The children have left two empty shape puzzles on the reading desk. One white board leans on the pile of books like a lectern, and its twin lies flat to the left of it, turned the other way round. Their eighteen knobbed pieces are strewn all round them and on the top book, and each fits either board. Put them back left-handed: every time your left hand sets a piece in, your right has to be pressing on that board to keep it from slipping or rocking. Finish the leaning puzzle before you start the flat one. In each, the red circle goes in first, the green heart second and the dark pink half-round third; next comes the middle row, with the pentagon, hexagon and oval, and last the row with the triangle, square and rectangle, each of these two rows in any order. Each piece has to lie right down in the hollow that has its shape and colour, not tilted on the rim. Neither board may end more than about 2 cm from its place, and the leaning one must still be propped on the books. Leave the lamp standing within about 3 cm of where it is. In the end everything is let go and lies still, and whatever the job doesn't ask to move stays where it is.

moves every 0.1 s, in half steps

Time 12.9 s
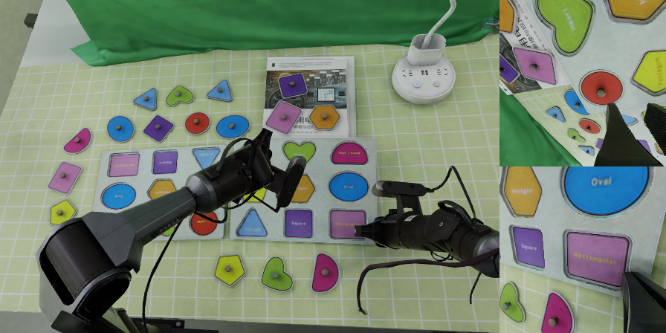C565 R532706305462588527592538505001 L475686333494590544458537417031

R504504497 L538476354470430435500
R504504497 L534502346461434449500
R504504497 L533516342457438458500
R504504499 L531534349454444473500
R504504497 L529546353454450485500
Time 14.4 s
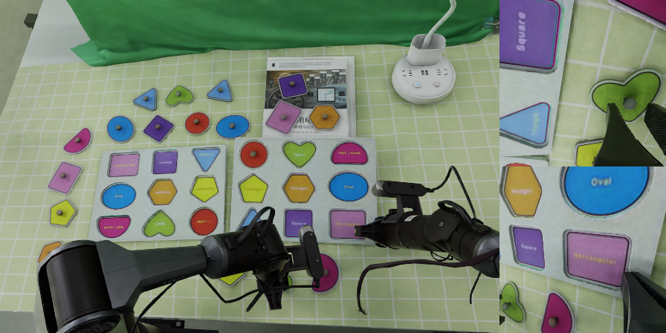C565 R532706305462588527592538504001 L483704284499600501513501401031

R504504497 L506500501
R504504497 L504500501
R504504497
R504504499
R504504499
R504504497
R504504497 L500510500500500500495
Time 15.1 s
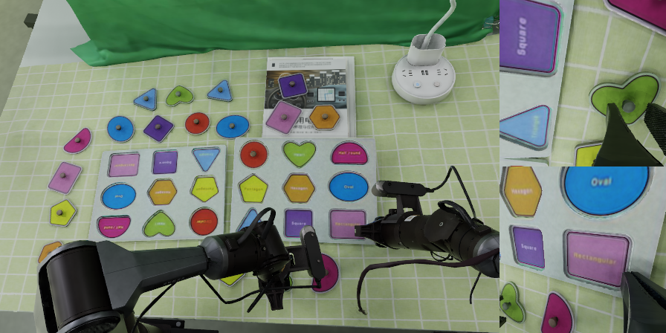C565 R532706305462588527592538504001 L484704284500600501513501401031

R504504497 L500520500500500500495
R504504497 L500524500500500500493
R504504499 L500522500500500500493
R504504499 L498512500500500500493
R504504497 L498506502500500500493
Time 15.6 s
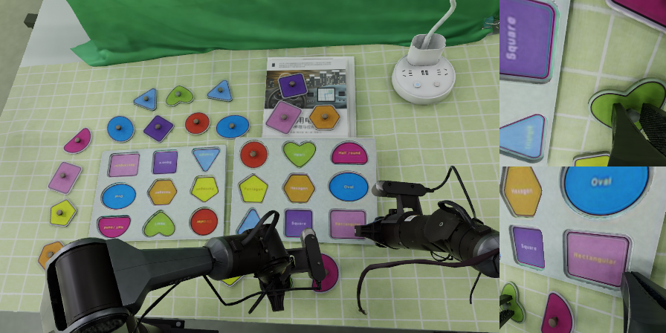C565 R532706305462588527592538504001 L484708284500600501513501401020

R504504497 L498502502500500502493
R504504497 L498502502500500502493
R504504497 L498502502500500502494
R504504497 L498502500500500500495
R504504497 L498494500500500500495
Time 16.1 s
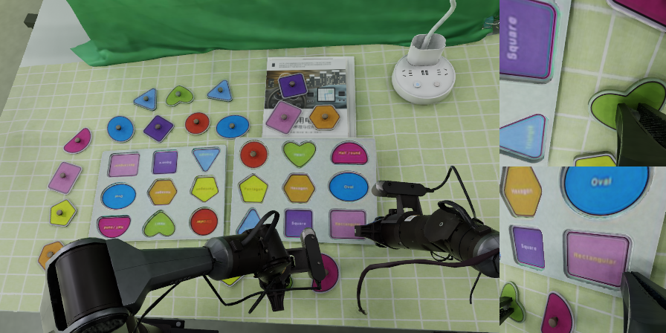C565 R532706305462588527592538504001 L484708284500600501513501401012

R504504499 L498488500500500500495
R504504497 L496470521503480505495
R504504497 L496452542506462507506
R504504497 L512442589513436502500
R504504497 L524440628519420494500
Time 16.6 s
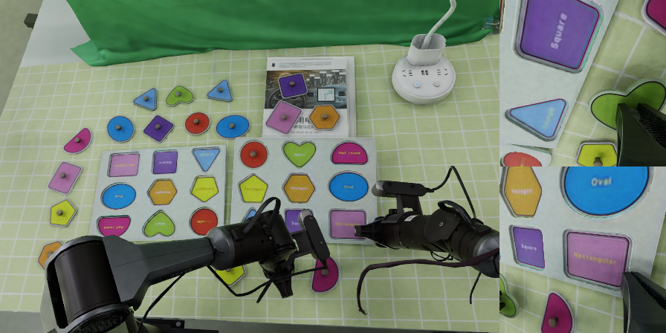C565 R532706305462588527592538504001 L486702292498600505534505406012

R504504497 L532446657522412489500
R504504499 L533454665524412487500
R504504499 L532460667523416485500
R504504497 L532462667523420485500
R504504497 L538466666525432481500
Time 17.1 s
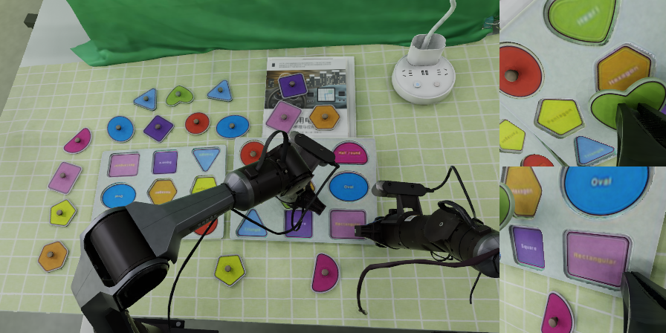C565 R532706305462588527592538504001 L495694326501598521581512443012

R504504499 L541468663524442477500
R504504499 L528484627519462482500
R504504497 L514500591514476487500
R504504497 L504502550507488494500
R504504497 L502496528505494495500
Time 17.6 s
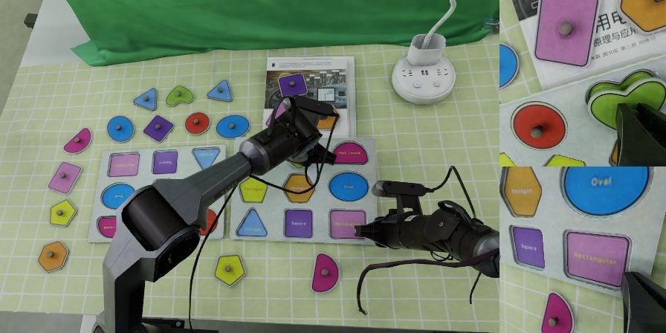C565 R532706305462588527592538504001 L499696345502596529593509463012

R504504499 L501486516505498497500
R504504497 L500484512505498497500
R504504497 L500484512505498497500
R504504497 L500484512505500495500
R504504499 L500486510
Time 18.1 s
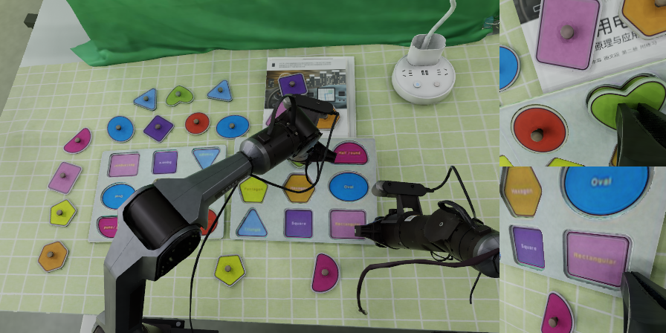C565 R532706305462588527592538504001 L499695346503595530593509464012

R504504497 L500486508
R504504497 L499488504
R504504497 L500492500
R504504497
R504504499
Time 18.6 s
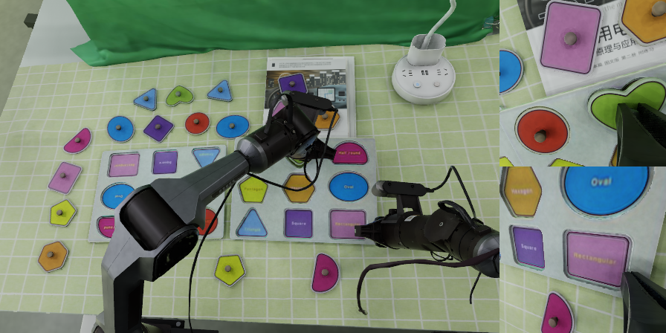C565 R532706305462588527592538504001 L499694347504595532593508465012

R504504499
R504504497
R504504497
R504504497 L500512502
R504504497 L498520502
R504504497 L498526502498502502500
R504504497 L496528501
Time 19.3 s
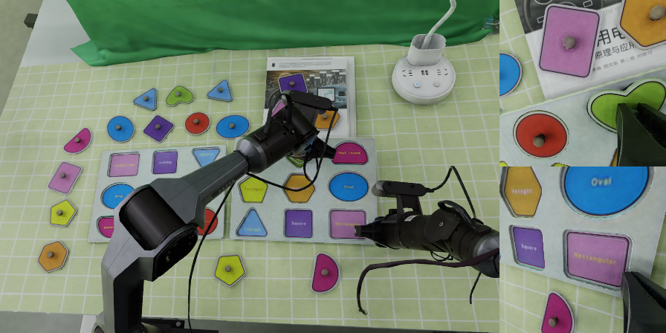C565 R532706305462588527592538504001 L500694348505594532593507464012

R504504499 L496526499
R504504497 L496522499
R504504497 L496518499
R504504497 L495518497
R504504499 L497516496
R504504497 L497514495498500502500
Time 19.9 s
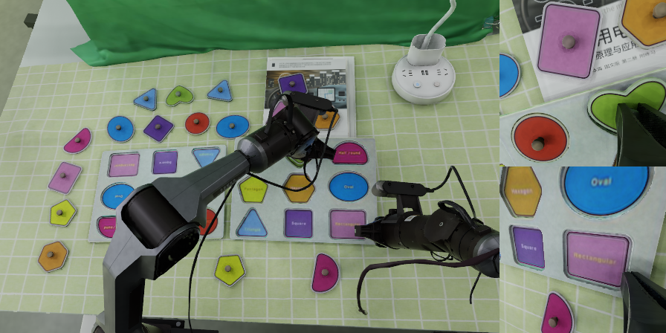C565 R532706305462588527592538504001 L500696348505595532593508464012

R504504497 L496512491
R504504499 L496510489
R504504497 L497506486
R504504497 L497506484
R504504497 L497506484
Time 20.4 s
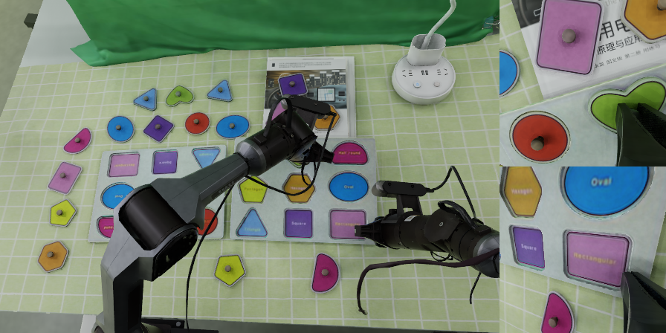C565 R532706305462588527592538504001 L499697347505594533593508463012

R504504497 L498504488
R504504497 L498504488
R504504497 L498504488
R504504497 L498504488
R504504497 L498504490
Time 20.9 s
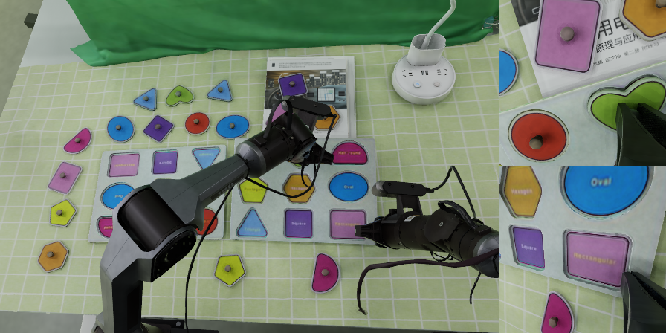C565 R532706305462588527592538504001 L499697346505594533592508463012

R504504497 L498504492
R504504499 L498504492
R504504497 L499504494
R504504497 L499504496
R504504499 L499502496
R504504497 L499502496
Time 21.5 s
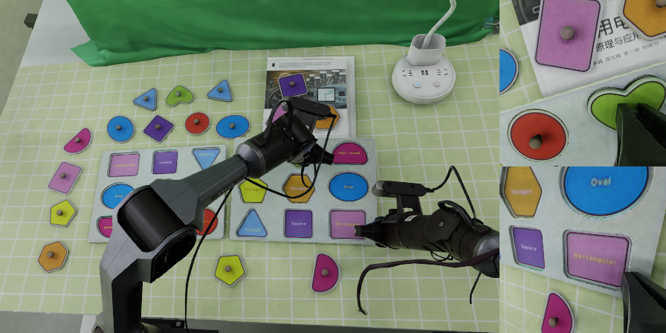C565 R532706305462588527592538504001 L499697346505594533593508463012

R504504497 L499502496500500500520
R504504497 L500502498500500500520
R504504497 L500500500500500500513
R504504497 L504494507
R504504499 L504494507
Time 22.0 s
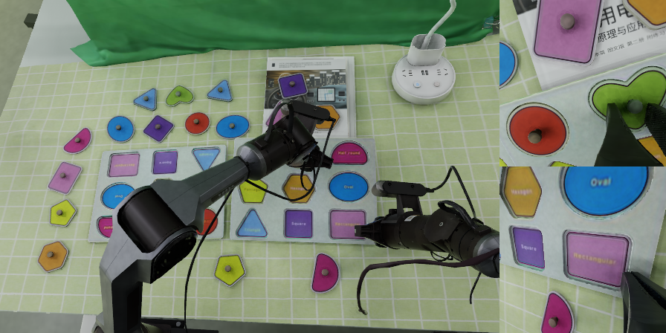C565 R532706305462588527592538504001 L498698345503595531593509463031

R504504497 L504494507
R504504497 L504494507
R504504497 L503482504
R504504497 L502472502
R504504499 L503456477496524499500
R504504497 L505440454491546498500
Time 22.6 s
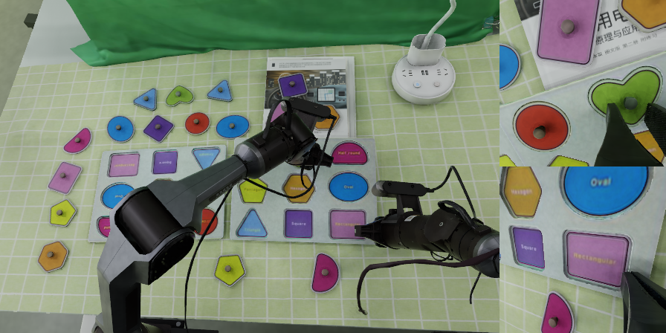C565 R532706305462588527592538504001 L498694344505595530590508458031

R504504497 L497442427489572494500
R504504499 L485458407488586492500
R504504497 L483482397490594492500
R504504497 L489494398493596487500
R504504499 L500504400498596482500
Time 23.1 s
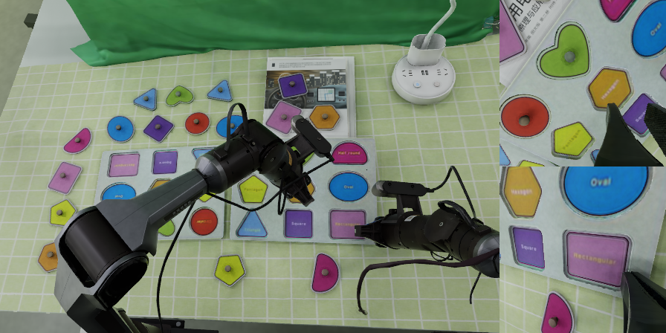C565 R532706305462588527592538504001 L496687324524596512550498414031

R504504497 L508510398501596477500
R504504497 L520516396505596474500
R504504497 L525518393509596474500
R504504497 L537524390511594471500
R504504497 L544528387512594469500
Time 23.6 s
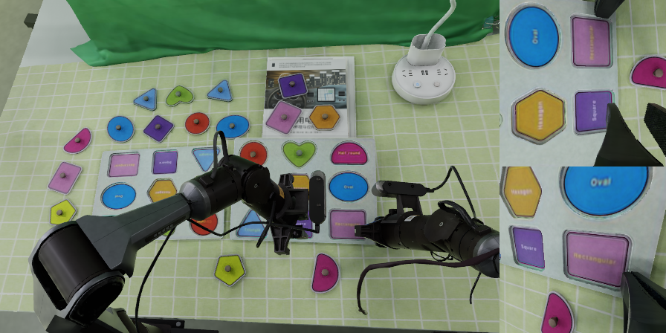C565 R532706305462588527592538504001 L500692301540591490484497401031

R504504499 L554540395509580476500
R504504497 L558552403507564482500
R504504497 L544560428501540494500
R504504497 L528562447498524500500
R504504497 L513542473498510502500
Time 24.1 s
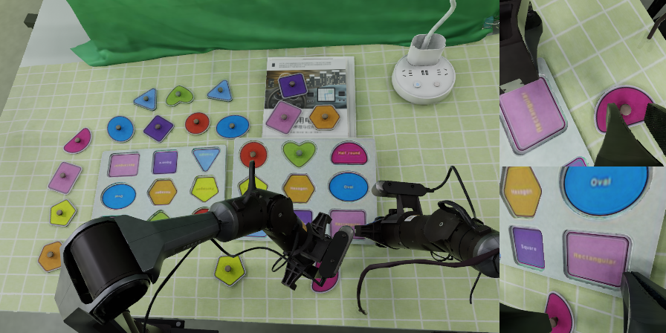C565 R532706305462588527592538504001 L509701285542588476448502415031

R504504497 L505524487
R504504497 L501512494
R504504497 L499510496
R504504497 L497510496
R504504497 L497508495
